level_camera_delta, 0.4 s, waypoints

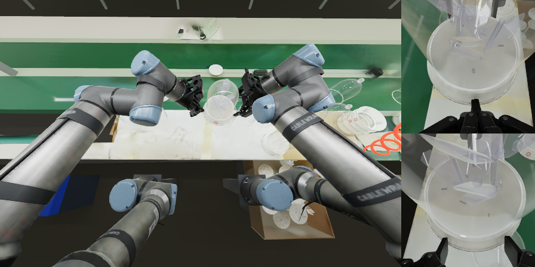R 164 521 314, -52 85 -5, -8 1 100, 76. L 6 513 299, 52 85 4, 9 -1 -100, 0. Camera 755, 1 94 33, 100 -1 0

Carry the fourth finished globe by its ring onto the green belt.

R488497535500499502499 L495497535500501498499
